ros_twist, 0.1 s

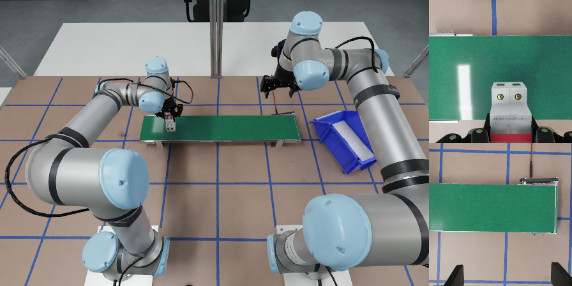R 508 -228 297, 12 -1 -99, 3 -100 1, 87. L 551 210 105, 0 0 -100, 1 -100 0, 37. Camera -106 10 956, 53 0 -85, 0 -100 0

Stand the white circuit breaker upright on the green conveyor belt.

right_twist: {linear: {x: 0.000, y: 0.000, z: 0.000}, angular: {x: 0.00, y: 0.00, z: 0.00}}
right_gripper: {position: 0.087}
left_twist: {linear: {x: 0.061, y: -0.178, z: -0.081}, angular: {x: 0.00, y: 0.00, z: 0.00}}
left_gripper: {position: 0.000}
